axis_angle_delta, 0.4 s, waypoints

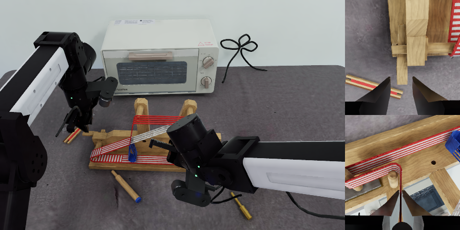R 374 3 109, 73 25 -64, 7 90 42, 2. L 479 245 89, 5 1 -100, -99 12 -4, 27. Camera -38 32 606, 73 -3 -69, -3 -100 0

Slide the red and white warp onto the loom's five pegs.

right position: 1.3 -0.2 0.0; rotation: 0.50 -0.08 0.86 0.1; gripper: 0.0
left position: 0.0 0.0 0.0; gripper: 2.8
